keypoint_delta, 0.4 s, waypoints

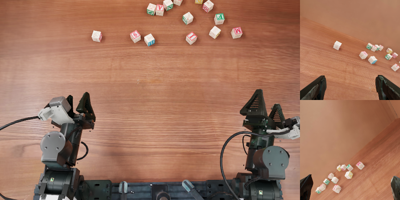R 317 667 210, 29 -1 96, 75 63 -22, 91. L -217 696 234, 6 17 98, 92 -39 1, 55. Camera 876, -1 95 31, 100 1 0

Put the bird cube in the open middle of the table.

L487500660521609455521576466
